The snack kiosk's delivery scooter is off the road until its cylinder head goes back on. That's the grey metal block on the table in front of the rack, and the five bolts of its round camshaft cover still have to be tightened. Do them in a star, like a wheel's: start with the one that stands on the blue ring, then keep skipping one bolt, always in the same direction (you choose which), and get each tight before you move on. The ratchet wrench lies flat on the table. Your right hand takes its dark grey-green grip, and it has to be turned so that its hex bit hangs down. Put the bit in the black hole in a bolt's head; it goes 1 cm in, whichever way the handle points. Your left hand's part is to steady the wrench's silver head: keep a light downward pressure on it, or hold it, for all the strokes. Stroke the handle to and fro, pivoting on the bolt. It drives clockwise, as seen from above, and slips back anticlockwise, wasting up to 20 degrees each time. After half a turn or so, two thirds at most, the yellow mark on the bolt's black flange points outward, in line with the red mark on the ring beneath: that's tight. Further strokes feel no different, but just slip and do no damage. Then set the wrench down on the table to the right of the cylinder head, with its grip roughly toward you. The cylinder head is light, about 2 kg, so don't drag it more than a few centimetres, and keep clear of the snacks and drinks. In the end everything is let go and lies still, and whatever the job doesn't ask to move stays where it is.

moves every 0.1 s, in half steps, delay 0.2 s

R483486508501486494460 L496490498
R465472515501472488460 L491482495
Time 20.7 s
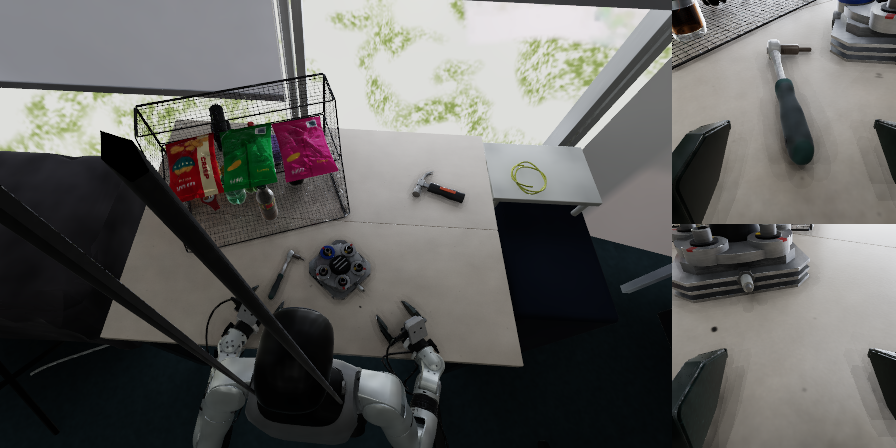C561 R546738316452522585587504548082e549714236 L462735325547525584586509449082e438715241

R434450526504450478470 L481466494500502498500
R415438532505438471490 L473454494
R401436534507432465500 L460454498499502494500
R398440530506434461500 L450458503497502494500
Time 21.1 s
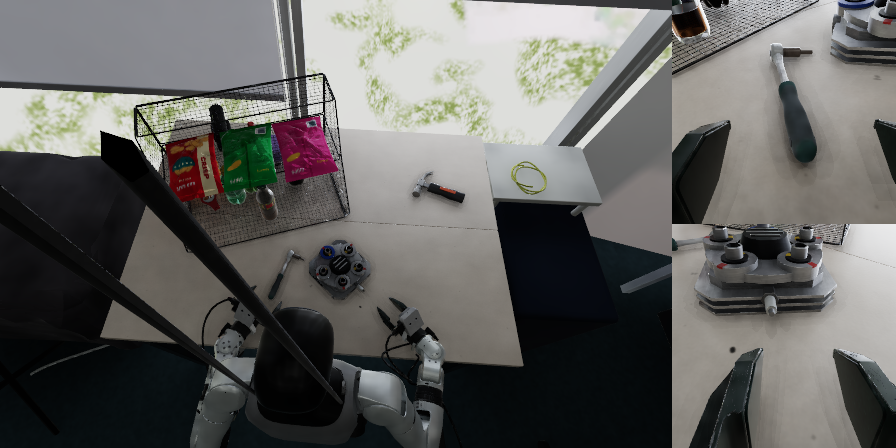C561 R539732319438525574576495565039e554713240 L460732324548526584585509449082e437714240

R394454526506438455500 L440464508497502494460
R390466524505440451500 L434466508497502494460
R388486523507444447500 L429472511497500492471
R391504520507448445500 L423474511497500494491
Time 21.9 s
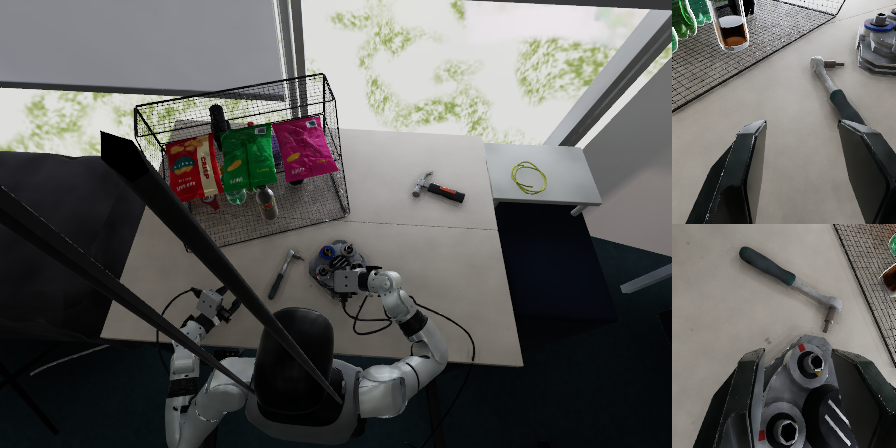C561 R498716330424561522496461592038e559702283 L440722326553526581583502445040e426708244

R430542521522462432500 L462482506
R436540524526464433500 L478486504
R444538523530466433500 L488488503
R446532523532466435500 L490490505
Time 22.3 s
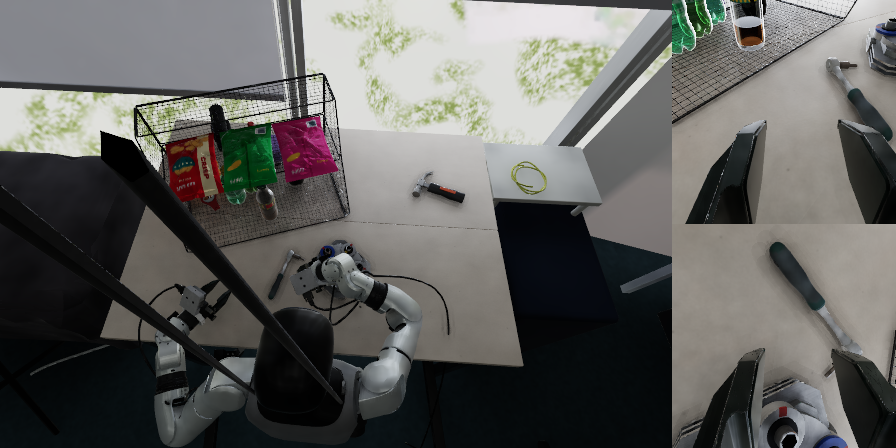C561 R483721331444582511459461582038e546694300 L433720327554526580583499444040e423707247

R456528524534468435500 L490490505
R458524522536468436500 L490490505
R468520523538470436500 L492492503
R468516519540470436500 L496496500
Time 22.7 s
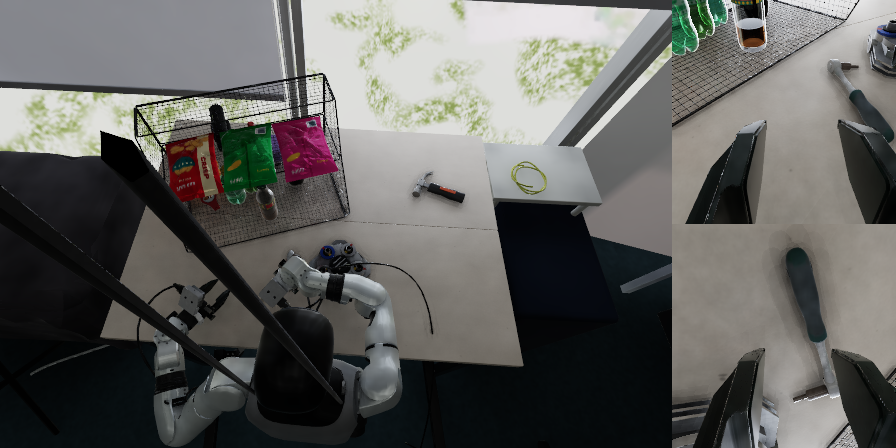C561 R471728331475596516427471561038e526685306 L432719327554526580583499444040e423707247

R482508524537478446500e406474463
R490500523534486457500e426480463
R500496522520496478500
R501496514511500491500
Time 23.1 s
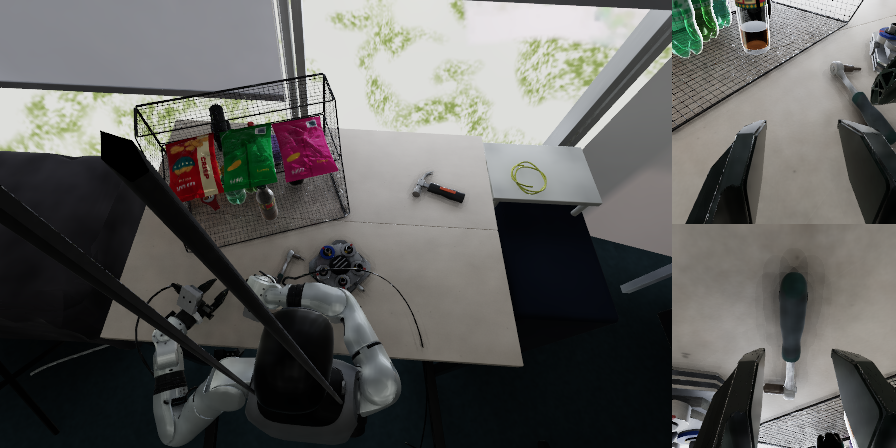C561 R462732331507593536407493535038e505681301 L432719328553525581583500445040e423706247

R508488519508504499500
R503488516506502499500
R501488514506502499500
R501488514506502499500
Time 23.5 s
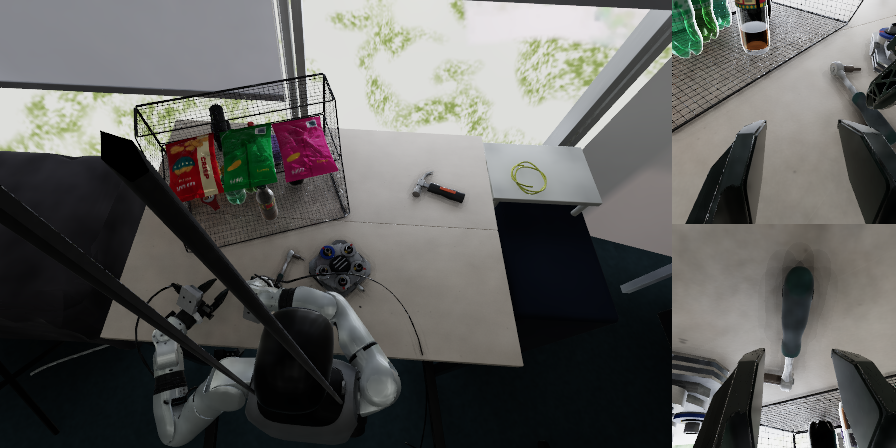C561 R462733331513590541406498533038e501680299 L432719328553525581583500445040e423706247

R499490510
R501494506
R500496504
hold
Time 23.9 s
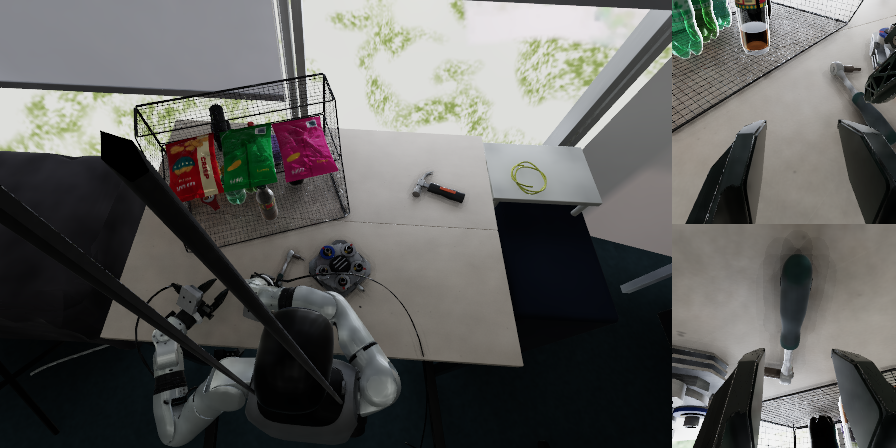C561 R462732333513590542406498534038e500679299 L432719328553525581583500445040e423706247

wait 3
R503508506500502500500
R505516510
R507530513500504498500
R507538515500504498500
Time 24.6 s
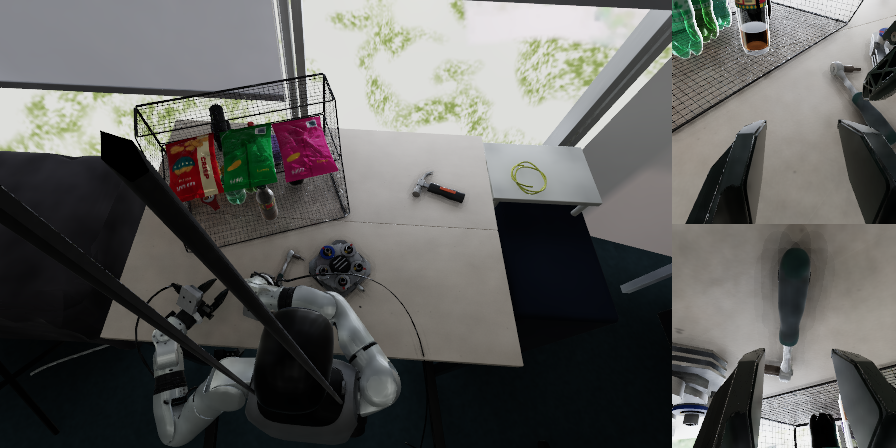C561 R463732333513589543406497534038e500680299 L432719328553525581583500445040e423706247

R505536512
R509530511
R505528506
R502528502
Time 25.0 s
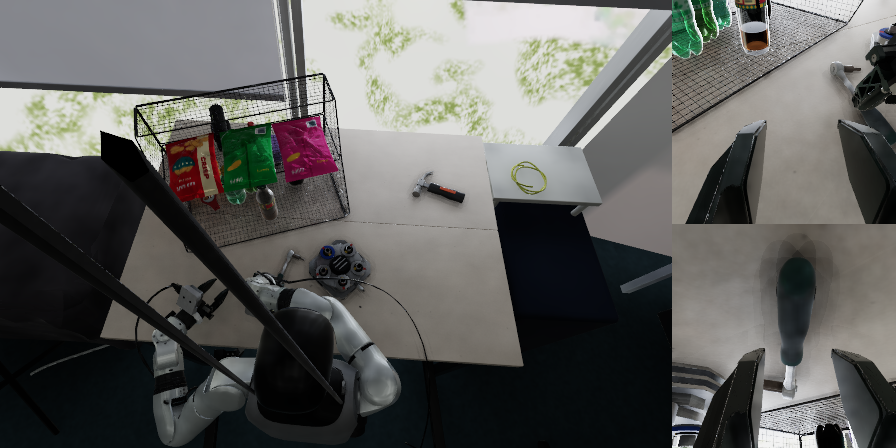C561 R463737335514590542407498536038e499683297 L432719328553525581583500445040e423706247

R502524502
R504520502
R504512502500500498493
R502506500500500498493
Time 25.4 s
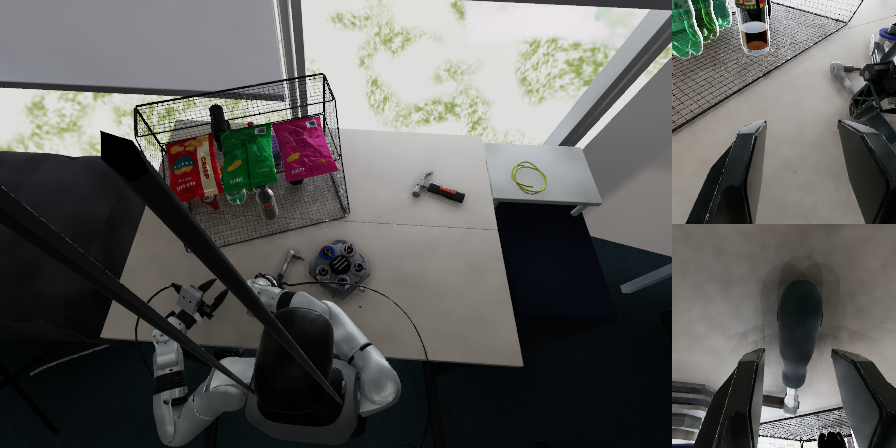C561 R463741336514590542407497537038e498686295 L432719328553525581583500445040e423706247

R502504500
R500504498
R500504498
R502504498
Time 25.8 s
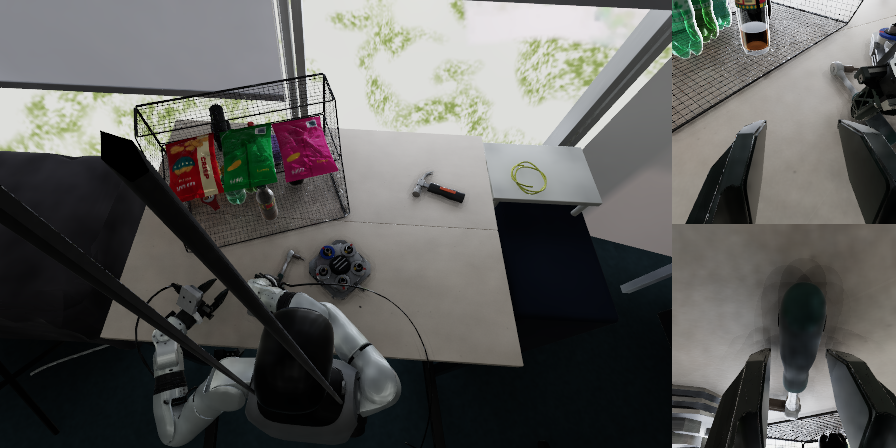C561 R463742336514590542407497537032e497687295 L432719328553525581583500445040e423706247

R502504500500498498468
R502502500500498498468
R500500500502500500482
R500502500500500500482
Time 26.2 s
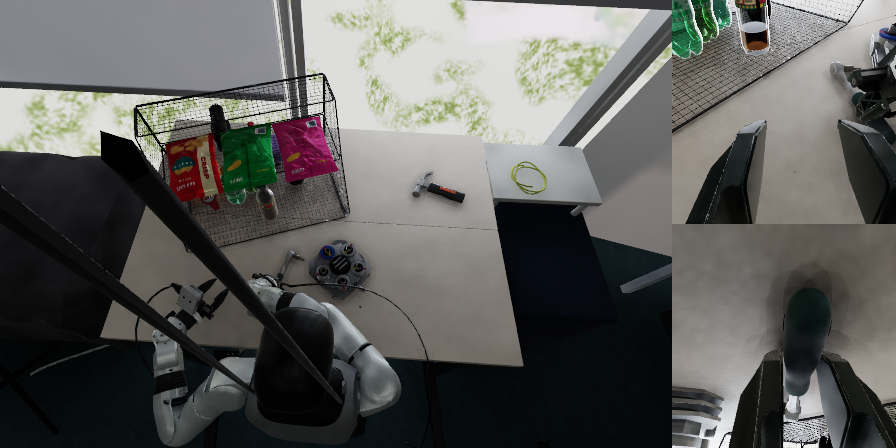C561 R464742336514590542407498537018e497687295 L432719328553525581583500445040e423706247

R500502500500500500482
R500490500
R500480500
R502458504495492509490 L519494508503510508500
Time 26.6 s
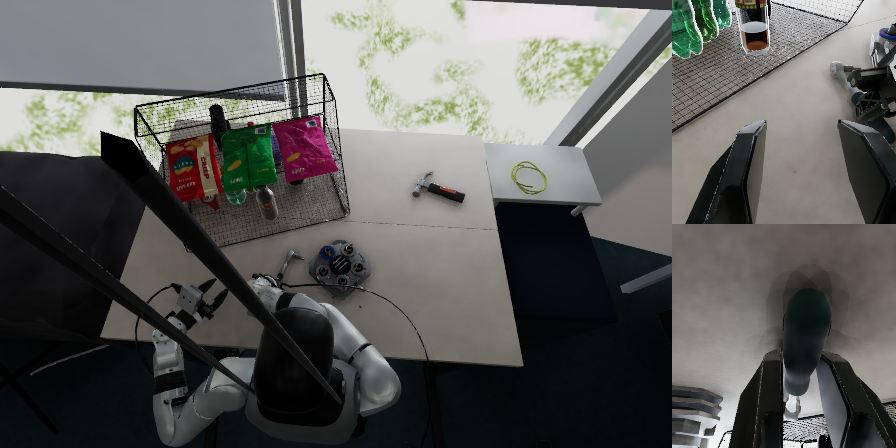C561 R464742336515589542407498537018e497686295 L432719328553525581583500445040e423706247

R503440508489486515490 L537488513508522517500
R511438509487472535490 L568480522515540535500
R506446499483458552490 L587476524520550544500
R506450479488448563490 L597478523525554548500
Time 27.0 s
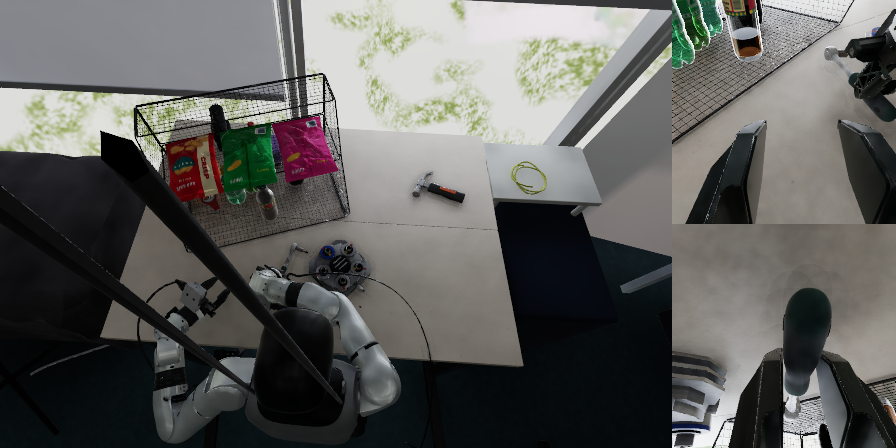C561 R467736339509591541406494533018e506682301 L435717329558526577579506439040e421706250

R503442472494448569490 L596480519527554548500
R513430469503454574490 L596482515530554545500
R517422468509458577490 L593482511532554545500
R522416456516462579490 L591484507534554543500
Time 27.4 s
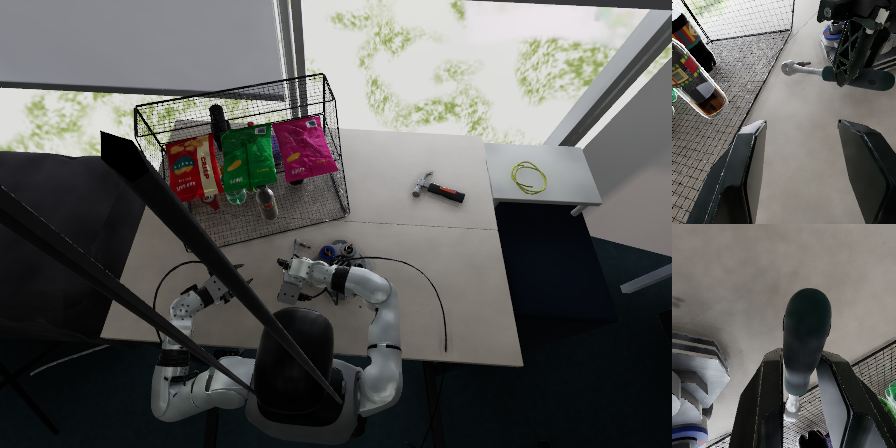C561 R475729340470590532408464515018e531679306 L452712334572533561550536421040e417704260

R534410455518468581490 L589484504536554543500
R547410443516474581490 L586488500536556539500
R558412438512480581490 L582492498536556537500
R570422435505488576490 L578492499535556535500
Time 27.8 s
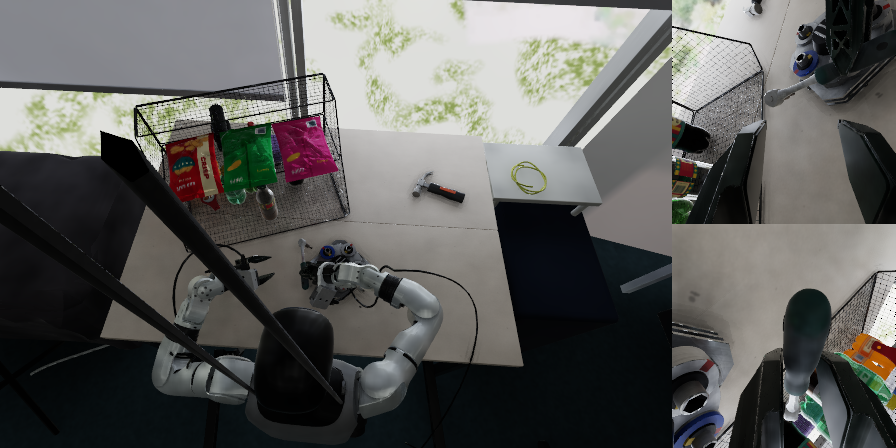C561 R485720334430566528431427500018e555681297 L468707336581540543511562422040e417702274

R572424433503492574490 L576494495535558535500
R561434444502496560490 L574494493533560533500
R550442455501498548490 L571496491529560533500
R522456476503498530490 L568496492527560536500
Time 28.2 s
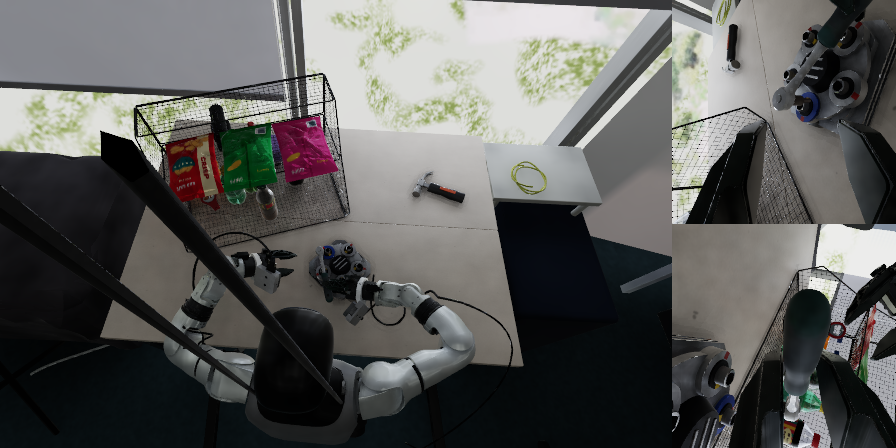C561 R499713325410536526463407498018e568682281 L481703336584547527477576439040e420700287

R507468491503500516490 L565494490526560538500
R496474502505500510490 L550496493521550534500
R496478502505500508490 L536498495517540531500
R496478504505500508490 L516502498510520519500e520462524
